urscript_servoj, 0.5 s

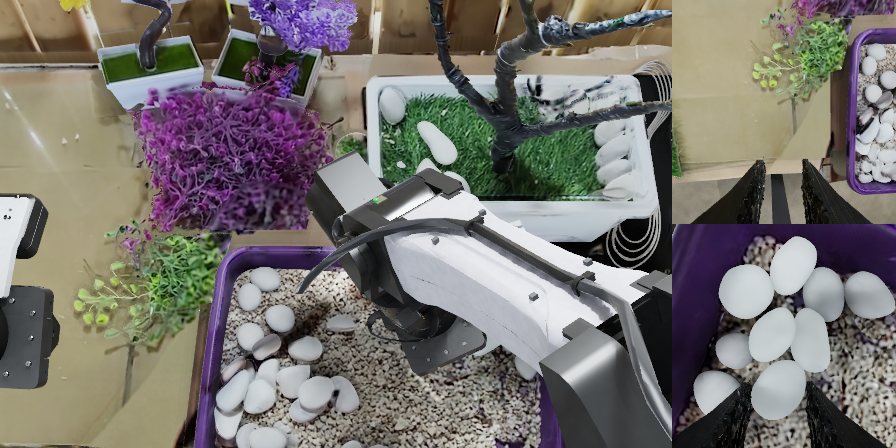R joints 32 113 73 -53 18 103, 308 -97 26, 11 -31 -94, -94 -34 0, 37. L joints 7 67 58 -61 10 9, 251 234 169, 36 -12 -93, -8 -99 10, 26. Camera 36 6 762, 46 0 -89, 0 -100 0
servoj([0.5641, 1.9722, 1.2684, -0.9330, 0.3226, 1.7895]) # right
rq_move(154) # right
servoj([0.1267, 1.1617, 1.0182, -1.0693, 0.1684, 0.1526]) # left
rq_move(185) # left

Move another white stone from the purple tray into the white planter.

servoj([0.5730, 1.9922, 1.2706, -0.9341, 0.3314, 1.7865]) # right
rq_move(151) # right
